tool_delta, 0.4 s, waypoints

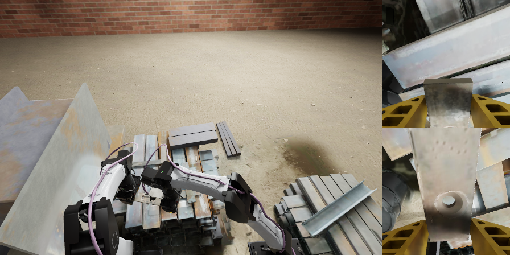R -83 769 298, 3 100 -1, 18 1 98, 40. L -264 767 330, -1 100 -1, 17 1 98, 40. Camera 858, -1 71 70, 100 1 0

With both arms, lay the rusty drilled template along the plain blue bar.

R438660492499502456460 L424596493499498458460
